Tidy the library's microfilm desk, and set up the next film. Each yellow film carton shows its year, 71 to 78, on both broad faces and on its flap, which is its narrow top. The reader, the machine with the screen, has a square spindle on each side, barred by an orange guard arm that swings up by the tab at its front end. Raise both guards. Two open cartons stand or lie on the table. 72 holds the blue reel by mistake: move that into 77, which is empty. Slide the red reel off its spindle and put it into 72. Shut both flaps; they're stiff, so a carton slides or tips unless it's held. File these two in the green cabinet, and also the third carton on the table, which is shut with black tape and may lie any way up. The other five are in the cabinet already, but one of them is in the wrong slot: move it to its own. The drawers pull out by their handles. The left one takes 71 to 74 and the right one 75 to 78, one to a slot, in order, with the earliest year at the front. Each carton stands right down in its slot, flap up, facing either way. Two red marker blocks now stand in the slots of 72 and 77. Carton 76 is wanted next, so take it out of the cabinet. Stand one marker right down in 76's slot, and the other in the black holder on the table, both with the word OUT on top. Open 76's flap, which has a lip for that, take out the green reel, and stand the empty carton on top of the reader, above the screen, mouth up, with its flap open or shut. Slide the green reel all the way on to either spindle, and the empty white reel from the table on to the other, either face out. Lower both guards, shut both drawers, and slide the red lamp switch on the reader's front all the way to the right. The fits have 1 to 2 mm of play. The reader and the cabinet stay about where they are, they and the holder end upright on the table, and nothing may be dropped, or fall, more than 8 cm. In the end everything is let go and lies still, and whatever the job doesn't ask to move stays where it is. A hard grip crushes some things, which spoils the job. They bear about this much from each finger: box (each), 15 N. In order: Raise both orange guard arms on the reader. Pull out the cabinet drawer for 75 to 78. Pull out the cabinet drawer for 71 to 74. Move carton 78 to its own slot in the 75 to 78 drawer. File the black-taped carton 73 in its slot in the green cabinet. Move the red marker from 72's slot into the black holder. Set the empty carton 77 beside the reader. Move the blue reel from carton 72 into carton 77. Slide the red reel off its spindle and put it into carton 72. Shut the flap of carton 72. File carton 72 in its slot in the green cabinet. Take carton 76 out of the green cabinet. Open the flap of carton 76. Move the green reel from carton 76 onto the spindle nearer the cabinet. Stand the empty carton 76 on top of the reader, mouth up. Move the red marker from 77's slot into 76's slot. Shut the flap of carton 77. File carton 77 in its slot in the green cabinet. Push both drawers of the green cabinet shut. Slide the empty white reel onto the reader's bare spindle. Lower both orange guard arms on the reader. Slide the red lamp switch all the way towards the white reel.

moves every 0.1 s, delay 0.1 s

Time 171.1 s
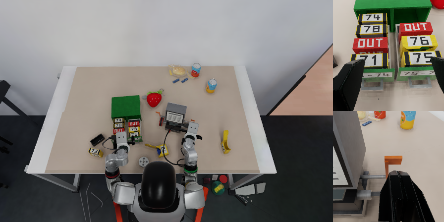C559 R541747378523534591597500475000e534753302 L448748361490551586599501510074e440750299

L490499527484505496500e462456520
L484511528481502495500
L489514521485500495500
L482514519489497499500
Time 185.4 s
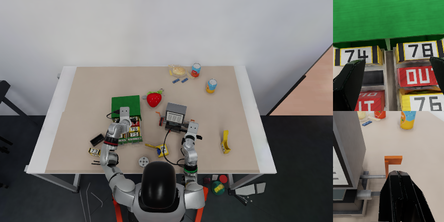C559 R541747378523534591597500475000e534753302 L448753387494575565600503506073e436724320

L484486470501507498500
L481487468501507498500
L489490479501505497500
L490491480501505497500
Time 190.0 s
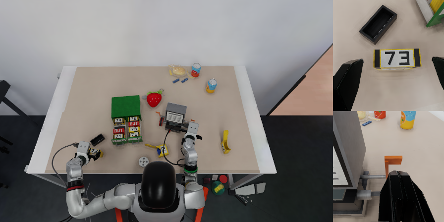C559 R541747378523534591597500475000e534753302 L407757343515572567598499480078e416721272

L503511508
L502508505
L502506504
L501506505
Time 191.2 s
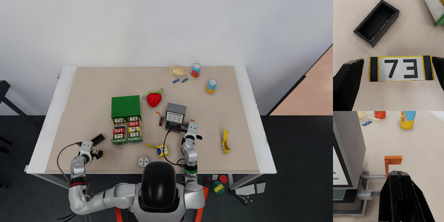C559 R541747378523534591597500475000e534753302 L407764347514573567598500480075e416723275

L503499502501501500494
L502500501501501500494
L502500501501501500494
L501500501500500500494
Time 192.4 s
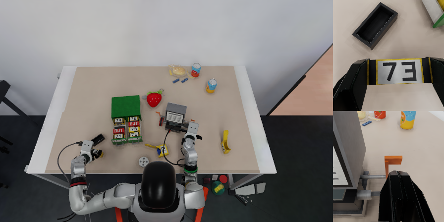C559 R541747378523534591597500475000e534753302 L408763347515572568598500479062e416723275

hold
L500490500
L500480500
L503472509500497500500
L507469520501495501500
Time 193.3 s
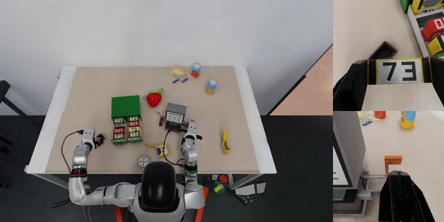C559 R541747378523534591597500475000e534753302 L413746360506569572599503489062e416718285

L524487532500490499500
L523495528500492499500
L522501524499493499500
L521502524500494500500
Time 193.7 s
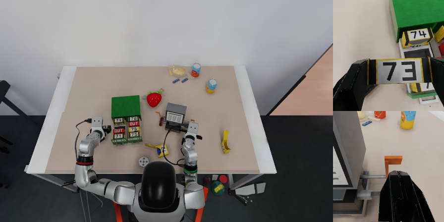C559 R541747378523534591597500475000e534753302 L422739372499565576600502500062e419719299

L520503522500495500500
L517505518499495500500
L514502516500496500500
L509500510e504497508
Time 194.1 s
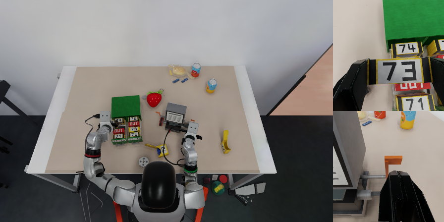C559 R541747378523534591597500475000e534753302 L430740379494566575600502506062e423722308

L507501509e503497505
L508501508501499500500
L510500510
L508499508501499500500
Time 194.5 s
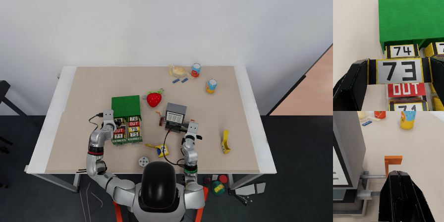C559 R541747378523534591597500475000e534753302 L432742382493567574600502508062e425722310

L507498508
L507498508501499500500
L507499509501499500500
L506498507
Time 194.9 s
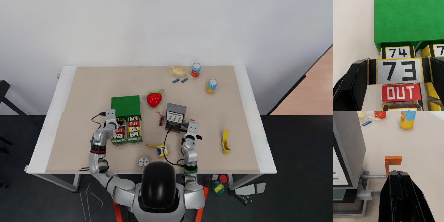C559 R541747378523534591597500475000e534753302 L434744383493567574600501509062e427723312

L503496505
L502494504
L503494504
L503493503
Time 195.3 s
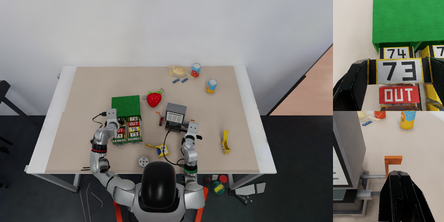C559 R541747378523534591597500475000e534753302 L435745384492568573599501510062e428724313

L503493503
L503495502
L502497502
L501498501
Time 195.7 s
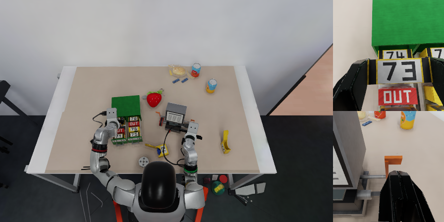C559 R541747378523534591597500475000e534753302 L435743385492567574600501510062e428723313

hold
hold
hold
L500507500498499500500
L500514500
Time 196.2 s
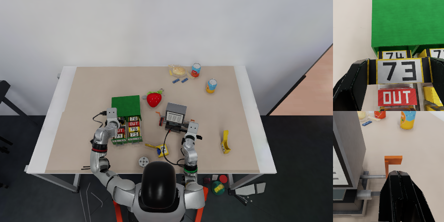C559 R541747378523534591597500475000e534753302 L436743385492567574600501509062e428723313

L499518500496499500500
L498517500496499500500
L498516500496500500500
L498509500
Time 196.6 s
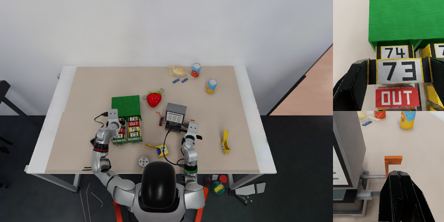C559 R541747378523534591597500475000e534753302 L436748385492569571599502510062e429724314

L498508500
L499509500498499500500
L498511500497499500500
L499512500496499499500
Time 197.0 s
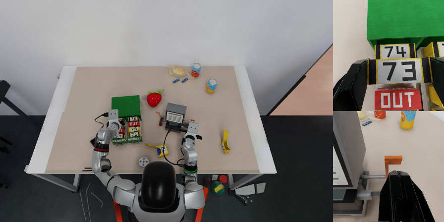C559 R541747378523534591597500475000e534753302 L436751385491570570599502510062e429725314

L498508500
L499505500
L499502500
L499502500
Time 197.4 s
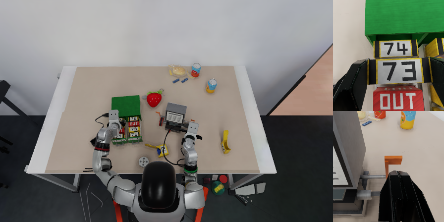C559 R541747378523534591597500475000e534753302 L435753385492572569599502510062e429725314

L499502499
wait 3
L500503499
L500504499
L501505500
L501504500
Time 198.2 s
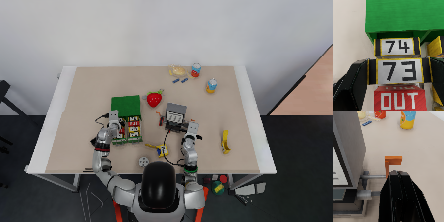C559 R541747378523534591597500475000e534753302 L435754385491573568599502511062e429726314

L500504500
L500505499
L500505500
L500505500
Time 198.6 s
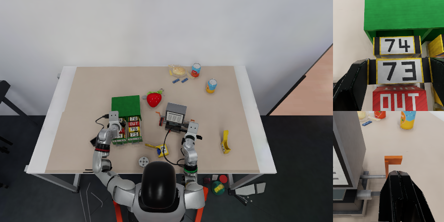C559 R541747378523534591597500475000e534753302 L435756385492572568599501511062e429726314

L500503500
L500503499
hold
hold
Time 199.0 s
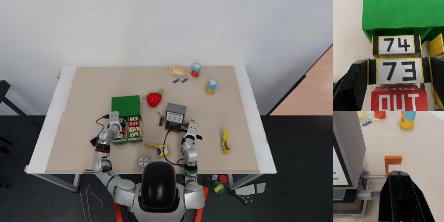C559 R541747378523534591597500475000e534753302 L435756385492572568599501511062e429727313

hold
hold
L500505500
L500510500
L499513500
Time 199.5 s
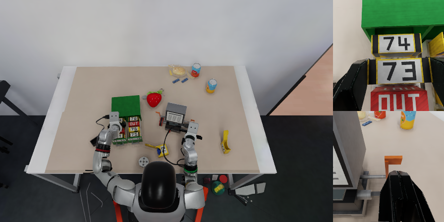C559 R541747378523534591597500475000e534753302 L435758385492573568599501511062e429727313

L499513500
L499508500499500501514
L499504500499500501511
L499502500499500500506
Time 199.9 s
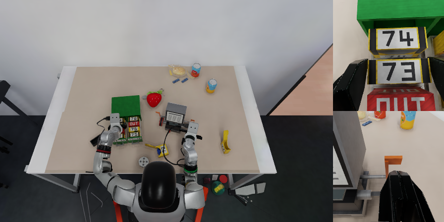C559 R541747378523534591597500475000e534753302 L435761385491573568599502511070e430729313

hold
hold
hold
L501491501
